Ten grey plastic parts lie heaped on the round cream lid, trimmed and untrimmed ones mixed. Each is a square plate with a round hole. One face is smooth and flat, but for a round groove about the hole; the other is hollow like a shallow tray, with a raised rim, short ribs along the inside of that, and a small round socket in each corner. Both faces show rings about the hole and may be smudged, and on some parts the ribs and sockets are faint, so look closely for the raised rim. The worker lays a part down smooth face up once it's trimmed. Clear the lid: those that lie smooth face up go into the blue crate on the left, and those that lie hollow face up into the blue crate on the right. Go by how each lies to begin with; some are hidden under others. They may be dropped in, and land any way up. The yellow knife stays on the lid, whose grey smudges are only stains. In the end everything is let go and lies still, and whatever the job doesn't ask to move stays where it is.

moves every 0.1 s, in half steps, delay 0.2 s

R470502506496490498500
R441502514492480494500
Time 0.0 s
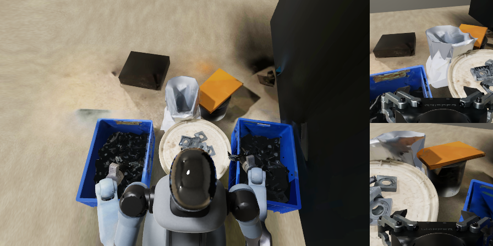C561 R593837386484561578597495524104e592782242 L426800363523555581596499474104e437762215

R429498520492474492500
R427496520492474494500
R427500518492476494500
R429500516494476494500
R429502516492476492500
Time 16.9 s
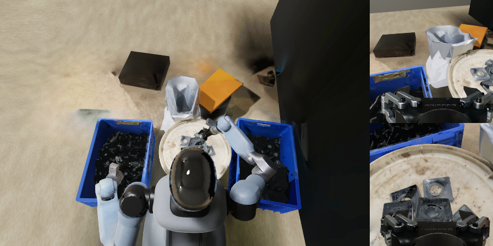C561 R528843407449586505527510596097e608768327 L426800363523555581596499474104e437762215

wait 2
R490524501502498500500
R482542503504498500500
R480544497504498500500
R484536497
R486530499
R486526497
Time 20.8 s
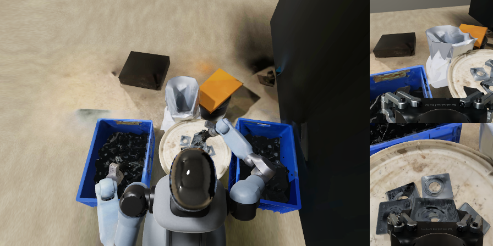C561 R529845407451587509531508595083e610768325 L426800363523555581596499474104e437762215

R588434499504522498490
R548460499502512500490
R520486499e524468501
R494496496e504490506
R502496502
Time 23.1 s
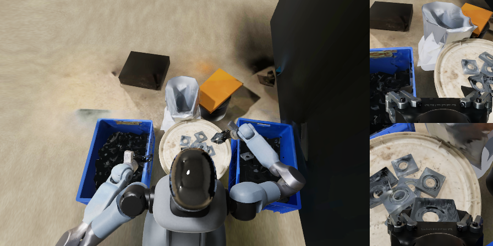C561 R564835406461588528562502579083e633752307 L444809369521573565598487483095e391747240

R556512497500516498490e521472481 L566520528480498497500e478542638
R558514497502516496490 L566522528480498497500e496546634
R554514497502516498490 L562520530482498497500
R552514495500514498490 L566520528482498495500
R558512499500514498490e515476487 L570520530482496495500e542558604
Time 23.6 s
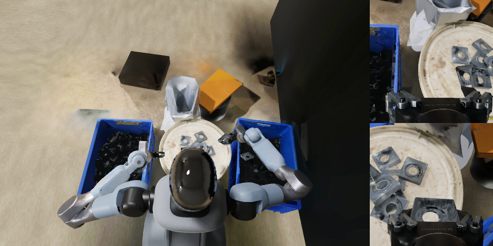C561 R578837406467588534573500569083e637748302 L461816372522585548598481490095e383756274

R558512499502514498490e515472489 L564522530484496497500
R562516498502514496490 L564524528484498497500
R556516497500514498490 L566526524482496495500e543528590
R556516497500514498490 L564524524482496497500e538510592
R558512499502514498490 L560524526484498499500
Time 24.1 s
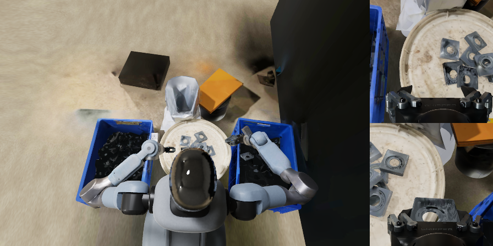C561 R592840406473588539581498559083e640744297 L478823377524591533597475497095e395771297

R558512497502512498490e510476493 L566526526484498497500
R560512496500512498490e510474497 L562528524484496497500e542504572
R562514498500510498490 L560528524486496499500e536492574
R560514500500510498490 L560528524488498499500
R558514497500510498490 L563528520488498499500
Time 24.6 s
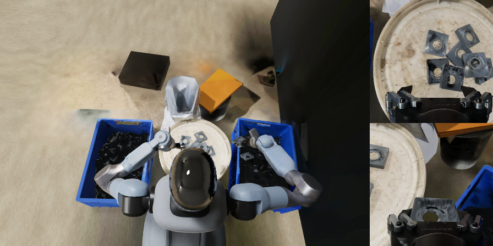C561 R605843405479588542587497550083e642740295 L494829382526594520596472504095e406775316

R558514497500510500490 L559528520488496499500e544492559
R560514496500508500490 L563528522490496499500e540482564
R562512496500508498490 L556528527492498500500
R562512496500508498490 L563528520492500498500
R560512498 L561530520492498498500e549486549
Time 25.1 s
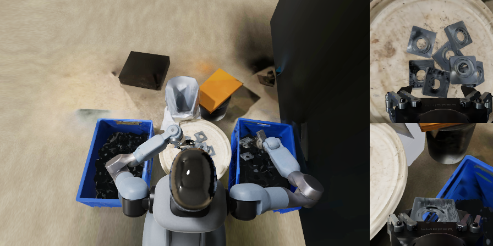C561 R619846405482588544590496543083e643739294 L510836386528595511595471509095e417774330

R556512499500504500490e502490506 L557528519492498500500e541476552
R538508500e502490508 L529518516
R530506498500502498490 L527514512
R528504500 L529516510e516478531
R530506498 L533514508e512470537
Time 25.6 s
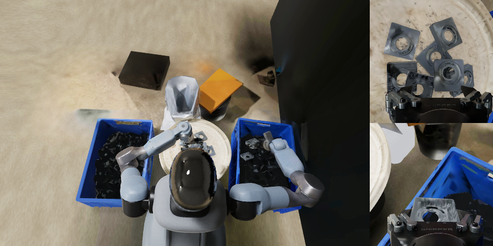C561 R631849404484588545591496540083e643737294 L523842390528596506595472511095e428771340

R524506499 L519510511
R516506499 L516508507
R510506499 L514508505e507480522
R508504500 L512506505e503474524
R508504500 L506504508500500500500
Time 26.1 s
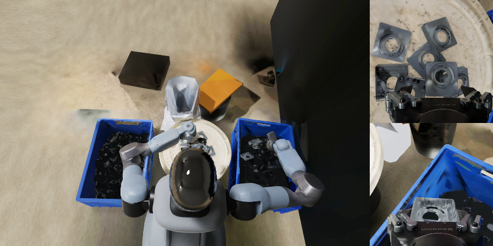C561 R637849404485588545592495540083e643737295 L529845392528596506595471511095e432768345

R508504502500502500490 L508506506
R508504500 L512506503
R506504500 L512504503e507480518
L506502502e503480518
L498500504
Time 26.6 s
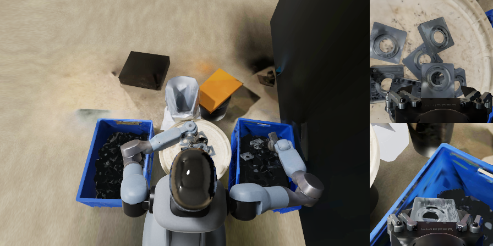C561 R639850404486588545592495539083e643738295 L532846393529596505595471512095e433765348

R496502500
R496502500
hold
hold
hold
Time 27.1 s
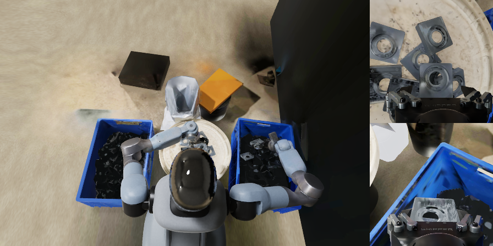C561 R640850404486588545592495539083e643738295 L533846393529596505595471512095e434763350

hold
R500500500500500500515 L504516502
R500500500500500500515 L508528502
R500500500500500500513 L510530497
R500500500500500500505 L508524498
L508520498
L508518498e510494507
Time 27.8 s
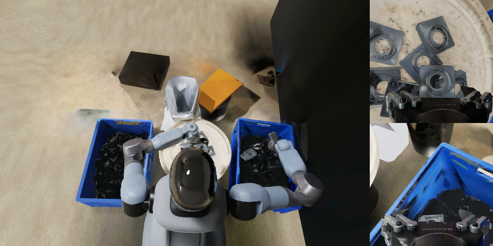C561 R639850404486588545592495539097e643738295 L533850394529596506595471512095e435764350

L508514496e509492510
L504510502
L506510500
L508512500
L506510498
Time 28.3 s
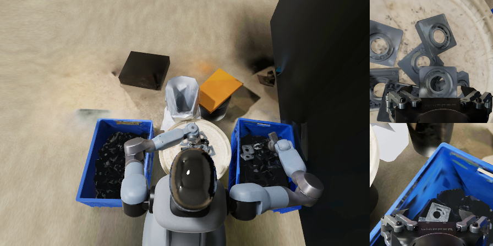C561 R639850404486588545592495539097e643738295 L534854394529596506595471512095e437763351

L504504496
L504500496
L504500496
L504500496
L504500496
L504500496
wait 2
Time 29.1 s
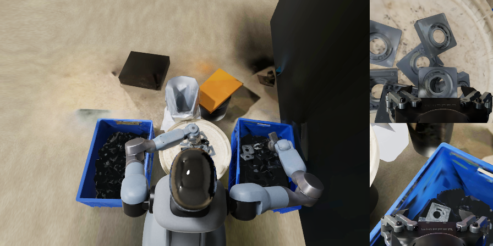C561 R639850404486588545592495539097e643738295 L535855394529596506595471512095e438764351

hold
hold
L500500500498500502460
L500500500498500500460
L500498504500500500460
L496500506500500500460
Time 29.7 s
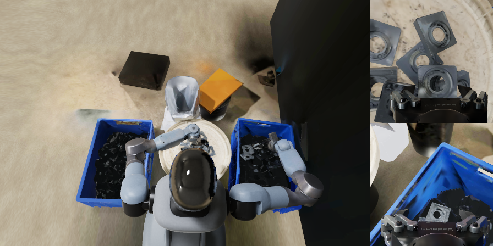C561 R639850404486588545592495539097e643738295 L535855393528596505595472512081e438764351

L496500506500500500460
L498500504502498500460
L498478504
L498460502
L472434506504502500490
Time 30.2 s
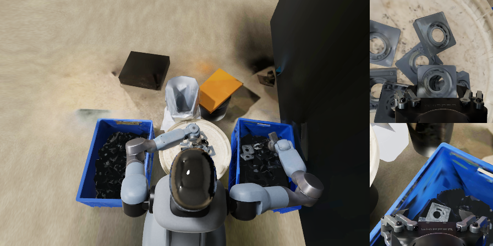C561 R639850404486588545592495539097e643738295 L535855393528596505595472511075e437763351

L448420507506504502490
L420418507512508503490
L412422503514512503490
L406432502514512503490
L412432501516512503490
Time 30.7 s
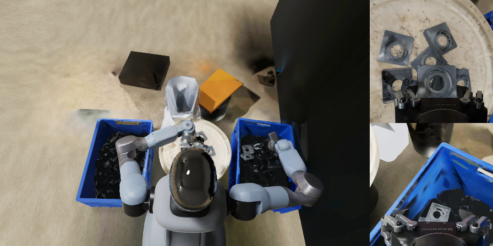C561 R639850404486588545592495539097e643738295 L523839394526596509596473506075e426758351

L448458501510506501490
L486484501
hold
hold
hold
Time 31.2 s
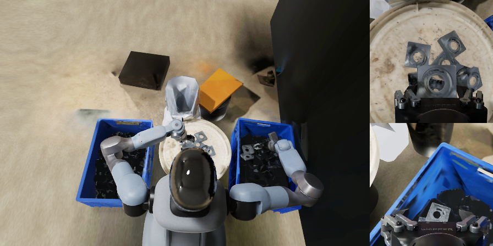C561 R639850404486588545592495539097e643738295 L509829394525596515597475498075e410751346

R470500494494506500500 L474504502504504502490
R441498489488512499500 L448512501510508503490
R419494489488510501500 L434518498510508503490
R421492489488510501500 L437516492508508504490
R423494487488512501500 L438514494510508503490e452474471
R417492489488512501500 L440516494510508503490e452470471
R419494487488512501500e500490526 L436516496510508505490
